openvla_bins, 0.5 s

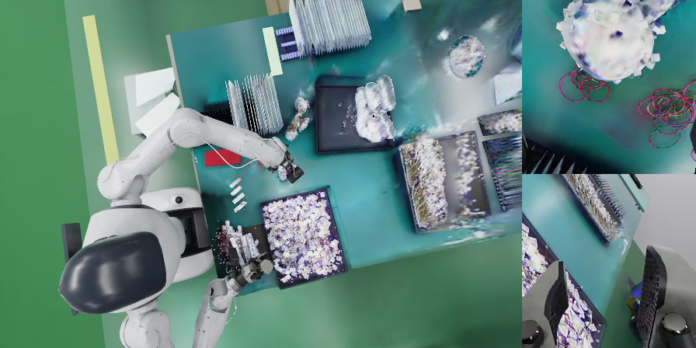R 28 335 1129, 80 -60 -5, 27 43 -86, 39. L 88 -45 1291, 22 15 96, -75 66 7, 87. Camera 1373, 0 -12 -99

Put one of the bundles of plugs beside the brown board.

128 128 128 128 128 128 84 132 130 150 128 128 128 187
